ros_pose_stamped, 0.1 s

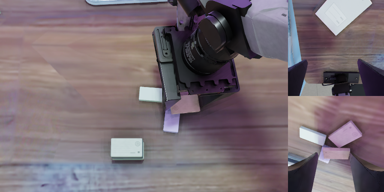R 243 -93 23, 7 25 -97, 19 -95 -23, 55. L 274 359 306, 45 1 -89, 3 -100 0, 87. Camera 0 -28 708, 34 -1 -94, 1 -100 1
right_pose: {position: {x: 0.2429, y: -0.0931, z: 0.0230}, orientation: {x: -0.987, y: -0.092, z: -0.046, w: 0.123}}
right_gripper: {position: 0.0548}
left_pose: {position: {x: 0.2743, y: 0.3590, z: 0.3063}, orientation: {x: -0.973, y: -0.017, z: -0.232, w: 0.003}}
left_gripper: {position: 0.0870}

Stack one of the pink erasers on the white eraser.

right_pose: {position: {x: 0.2448, y: -0.0957, z: 0.0203}, orientation: {x: -0.989, y: -0.084, z: -0.050, w: 0.110}}
right_gripper: {position: 0.0561}
left_pose: {position: {x: 0.2744, y: 0.3590, z: 0.3065}, orientation: {x: -0.973, y: -0.017, z: -0.232, w: 0.003}}
